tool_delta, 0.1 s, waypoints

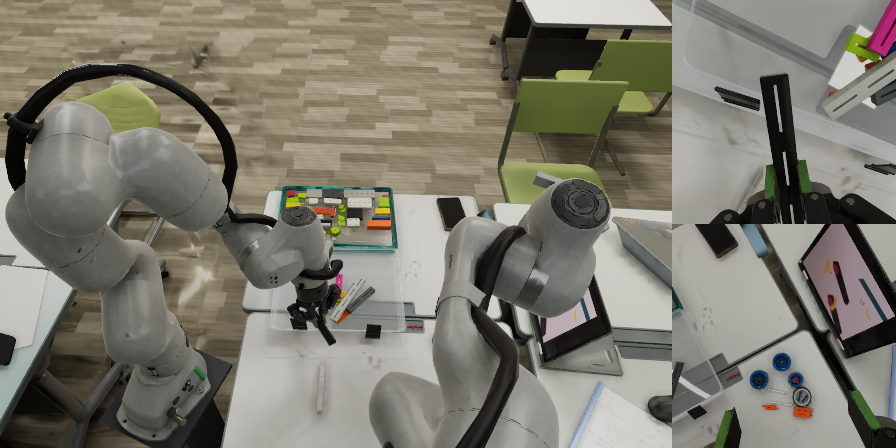R 355 714 566, 16 88 45, 92 2 -38, 87. L -44 1013 612, 9 99 -8, 87 -4 50, 18. Camera 1109, 0 74 68, 100 0 0

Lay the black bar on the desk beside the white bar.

L439444510506508547482
